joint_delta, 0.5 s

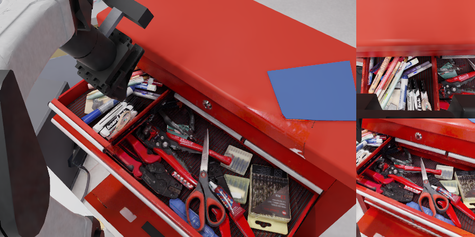R joints 41 82 66 -52 20 39, 240 169 122, 49 -2 -87, -3 -100 1, 35. Camera 9 -192 605, 44 39 -81, 66 -75 0

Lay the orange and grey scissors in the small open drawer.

R310373411522332152499
